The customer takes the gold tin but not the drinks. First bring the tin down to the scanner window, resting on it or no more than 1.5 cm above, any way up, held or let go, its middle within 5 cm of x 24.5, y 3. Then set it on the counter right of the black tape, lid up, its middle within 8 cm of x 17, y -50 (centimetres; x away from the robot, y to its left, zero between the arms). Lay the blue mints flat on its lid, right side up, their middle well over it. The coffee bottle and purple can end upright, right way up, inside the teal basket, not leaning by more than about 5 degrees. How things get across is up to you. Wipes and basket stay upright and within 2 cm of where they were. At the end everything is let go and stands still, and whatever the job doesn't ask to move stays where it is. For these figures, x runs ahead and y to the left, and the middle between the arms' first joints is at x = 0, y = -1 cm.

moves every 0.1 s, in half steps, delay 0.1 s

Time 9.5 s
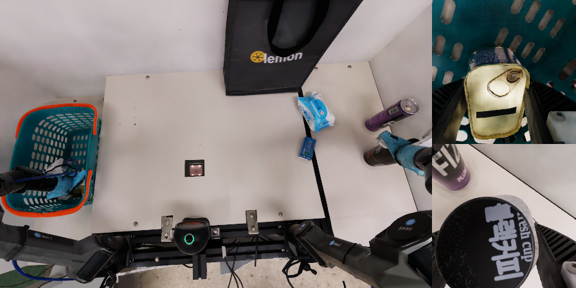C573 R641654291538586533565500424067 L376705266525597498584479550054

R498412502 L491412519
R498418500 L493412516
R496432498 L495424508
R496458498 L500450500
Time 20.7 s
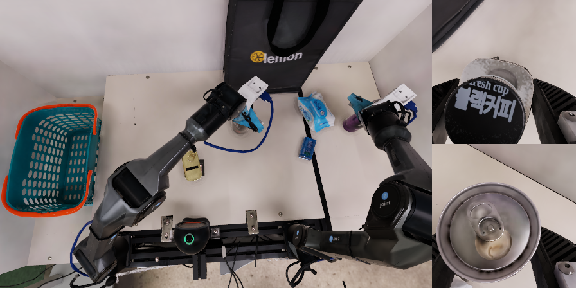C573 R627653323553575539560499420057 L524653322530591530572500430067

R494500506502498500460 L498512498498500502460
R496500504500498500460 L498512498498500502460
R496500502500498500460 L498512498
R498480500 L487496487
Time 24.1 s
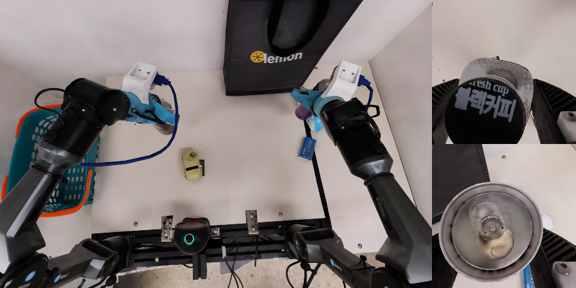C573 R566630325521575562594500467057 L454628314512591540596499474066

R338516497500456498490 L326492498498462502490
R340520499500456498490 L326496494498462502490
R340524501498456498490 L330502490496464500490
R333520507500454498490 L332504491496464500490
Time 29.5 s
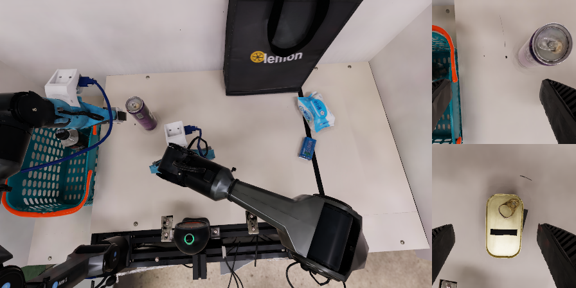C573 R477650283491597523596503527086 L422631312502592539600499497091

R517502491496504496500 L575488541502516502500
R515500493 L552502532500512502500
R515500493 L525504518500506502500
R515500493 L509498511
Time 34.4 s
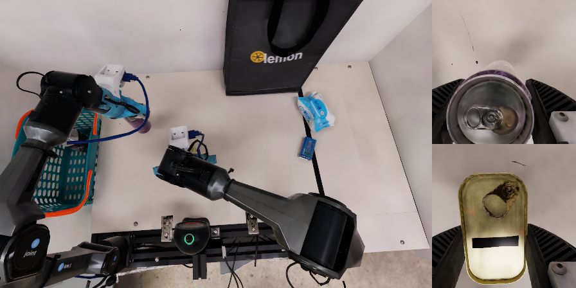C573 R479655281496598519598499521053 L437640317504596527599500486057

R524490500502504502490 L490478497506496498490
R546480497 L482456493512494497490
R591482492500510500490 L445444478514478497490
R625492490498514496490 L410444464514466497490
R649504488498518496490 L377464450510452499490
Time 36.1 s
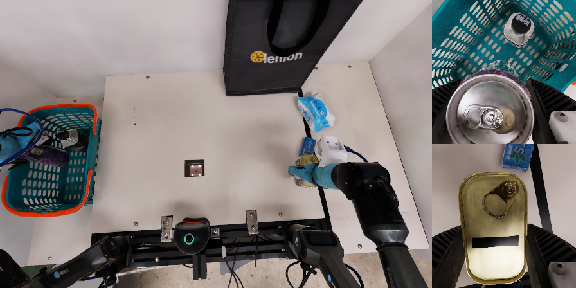C573 R572654273504598517598499482053 L368645287480596520570500572057

R653530494502510500490 L467650484500488500490
R639534495502510500490 L481638489500494500490
R632532501504510498490 L489630491
R614534504504508498490 L493612491
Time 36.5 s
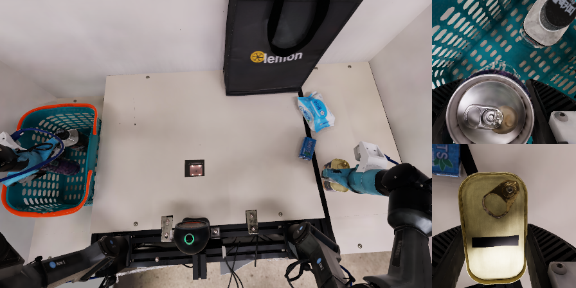C573 R595658270504598517597501475053 L364668284480596518565500576057

R600538503502508498490 L495602492
R572546505502506498490 L496584494
R550552505 L499574492
R528546508 L501556492
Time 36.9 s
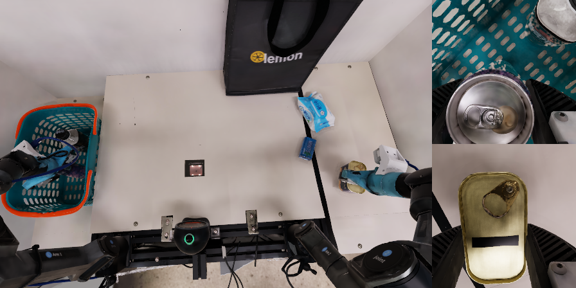C573 R610663270505598518596500471053 L363682283479596518565500576057

R512542505 L501544492
R502532502 L501530492
R500524502 L501520492
R498516502 L503516490
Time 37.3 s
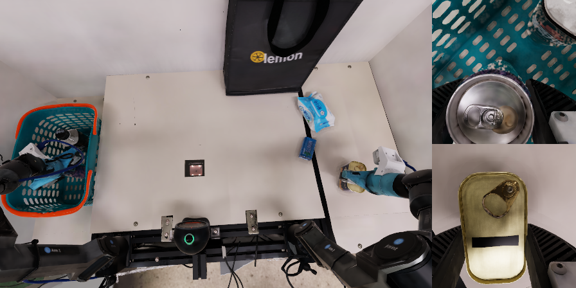C573 R613668270506598519596500471053 L363687283479596519565500576057

R498514502 L503514490
R498514500500504504526 L503514490498498498530
R498512502500504502526 L503514490498498498530
R498510500500504502522 L503512492498498498525
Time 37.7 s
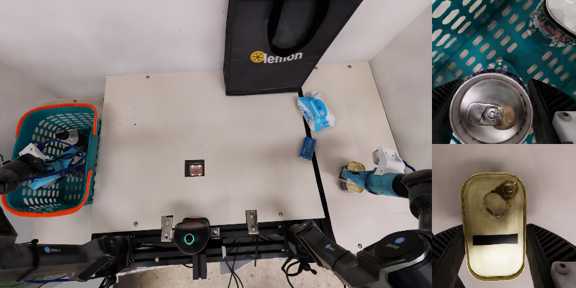C573 R613668271506598519596500471073 L363688283479596518565500576079

R496510498500502504505 L502508494500500500506
R492510497 L502504496
R494506496
R496504496
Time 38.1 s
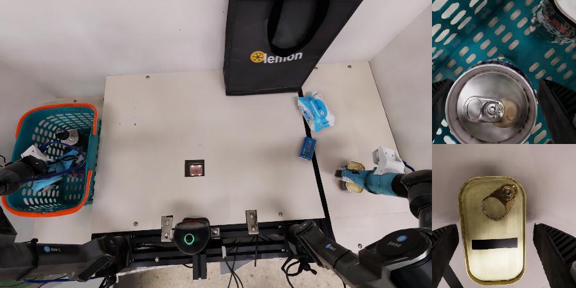C573 R613669271505598519595501470077 L363689282479596518565500576085

hold
hold
hold
hold
R498478502 L500478500
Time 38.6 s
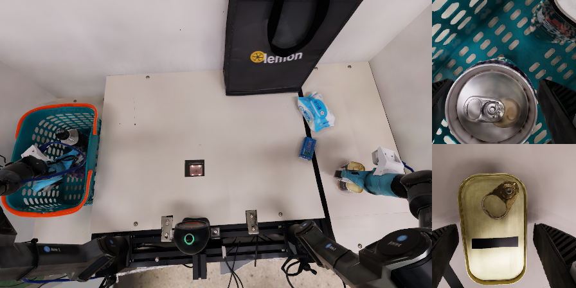C573 R613669271505598519595501470077 L363689282479596518565500576085

R498456502 L500458500
R479430521 L502424500
R461412537 L500400502
R432426564500502498500 L500380504
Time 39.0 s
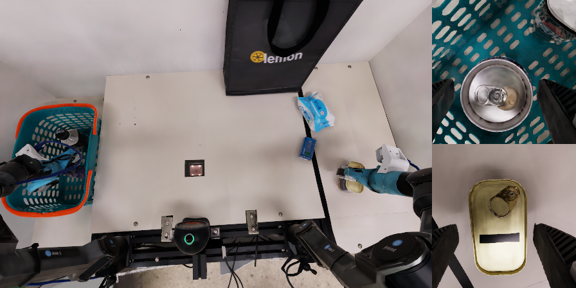C573 R611663273504598520595502469077 L363683281478596518565501576085

R412446580 L502372502
R402472588498506498494 L506384500
R406486590500508498494 L506398500
R420494579500508498495 L508424501
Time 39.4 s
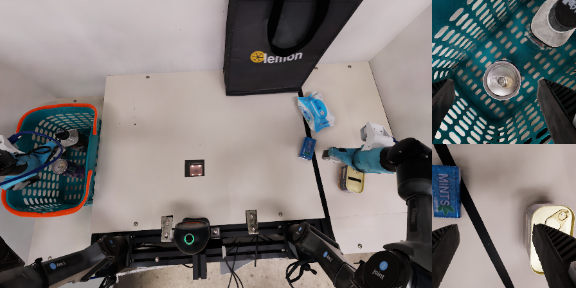C573 R596656286504598519595502470074 L362663282477596518565501576085

R433502572500506498500 L508442501
R454502557502506496500 L508464503
R467500548504504494500 L506478502
R484496533504502494500 L506486504
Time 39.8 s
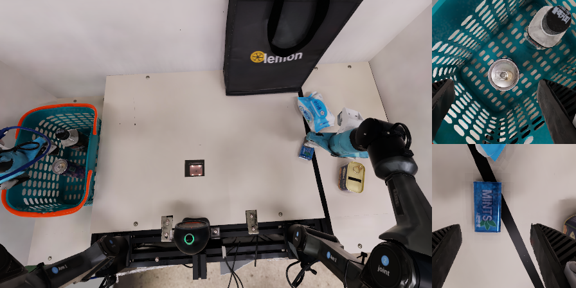C573 R583658296504599516594502467071 L363656281478596517564501577085

R497492522504502494500 L504488506
R505490514504500494500 L504488506
R507490513504500496500 L504488506
R507490513 L504490504
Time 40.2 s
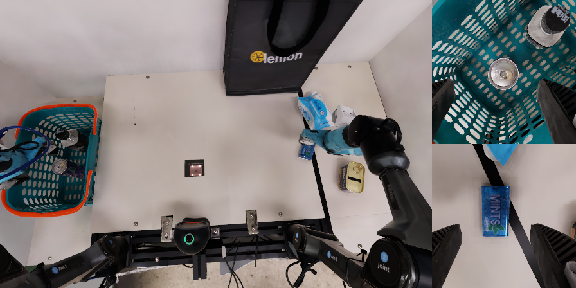C573 R582658297505599516594501466071 L363655282478596517564501576085

R507490513504500496500 L502494504
R505492510
R504496506
hold
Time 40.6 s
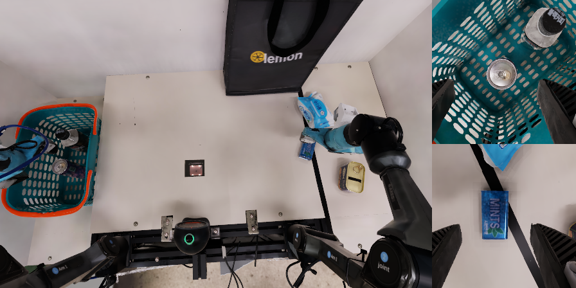C573 R583657298506598518594500466071 L363654282478596518564500576085

hold
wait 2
R498522502
R496544504500504500500
R496566504
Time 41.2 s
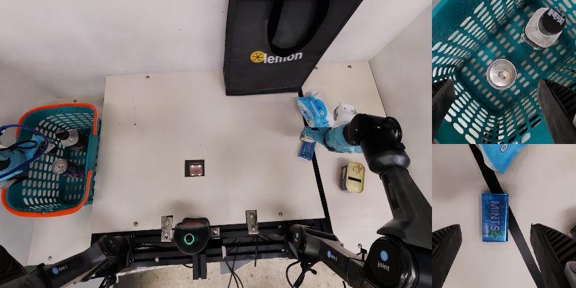C573 R583659300506598519594500466071 L363654282478596518564500576085

R494578500498506500500
R496572498
R498562496
R498546494
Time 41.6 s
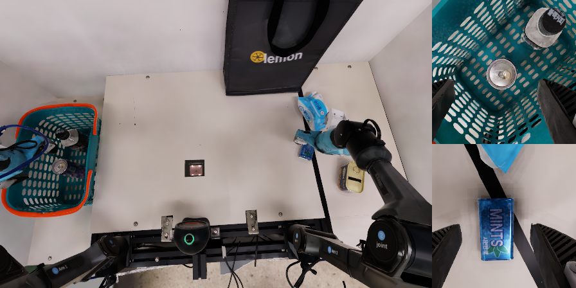C573 R583671300507598518593500463071 L363654282478596518564500576085

R498534494
R498520494
R499512492
R499508490
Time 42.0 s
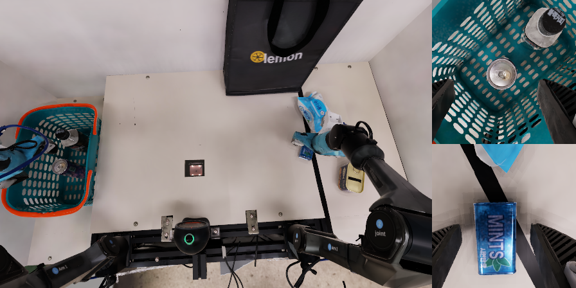C573 R583674301507598519593500463071 L363654282478596518564500576085

R497508488
R497508488
R497508490
R499504492498502502460
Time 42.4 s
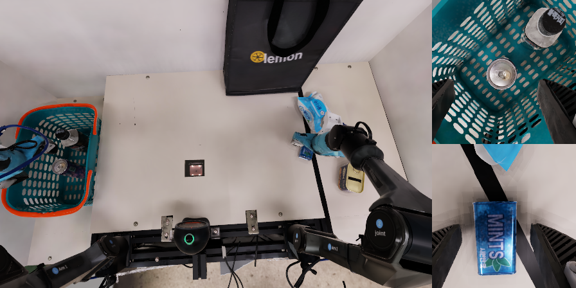C573 R583675300507598518593500463071 L363654282478596518564500576085

R500502496498502500460
R500502496500500500460
R500502496500500500460
R500502498500500500460
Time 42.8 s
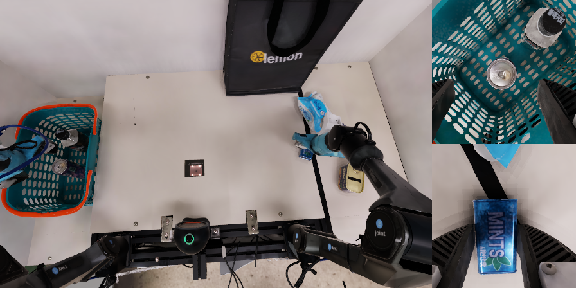C573 R583675300507598518593500463042 L363654282478596518564500576085

R498502498500500500460
R498482498
R500460498
R500436496
R500416502
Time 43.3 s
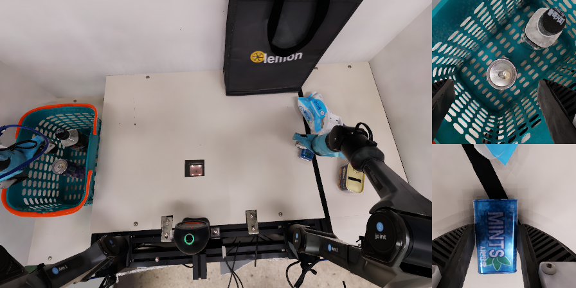C573 R583673299507598517593500463042 L363654282478596518564500576085

R500420506
R499432508
R498456506
R498472506
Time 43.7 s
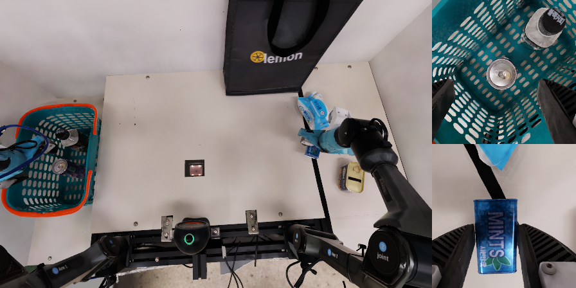C573 R583663299508598517593499463042 L363654282478596518564500576085

R498480506
R497482508
R497482508
R497482508
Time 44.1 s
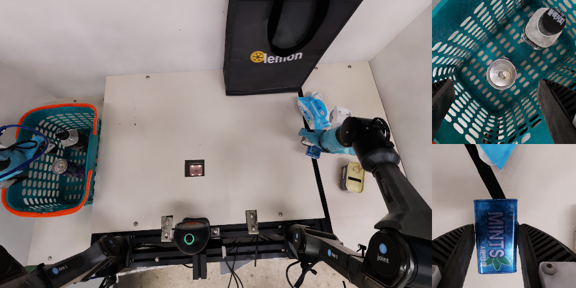C573 R583662298508598516593499463042 L363654282478596518564500576085

R497486508
R498492504
R498496502
hold
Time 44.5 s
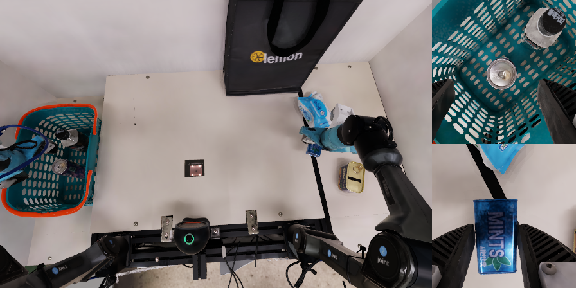C573 R583660299508598518593499463042 L363654282478596518564500576085

hold
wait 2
R521498483
R540496465500498500490
R574494437498496500490
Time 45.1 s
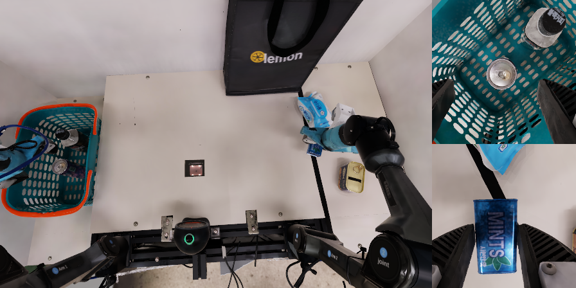C573 R584659299508598519593500464042 L363654282478596518564500576085

R594498412496494500490
R599502404496492500490
R595504404496492502490
R582510417496492502490
